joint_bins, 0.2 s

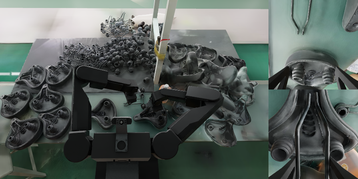R joints -97 51 115 -118 -70 35 71, 313 -220 130, 2 -7 -100, 97 24 1, 49. L joints 104 -4 -117 97 109 14 -75, 370 -21 158, -7 20 -98, -95 -32 0, 73. Camera -151 -47 1166, 51 -2 -86, -1 -100 1

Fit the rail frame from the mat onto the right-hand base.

128 128 128 128 128 128 128 76 122 131 130 115 119 112 136 189
